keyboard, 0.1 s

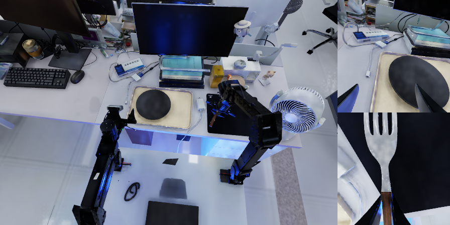R 284 900 468, -8 99 6, 88 10 -46, 13. L -209 831 450, 21 25 94, 97 -20 -16, 77. Camera 959, 2 88 47, 100 -2 0

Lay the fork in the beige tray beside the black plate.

R> a9 r15 i4 e2 j7 x13 L> d20 r13 w4 k2 e5 l7 x8
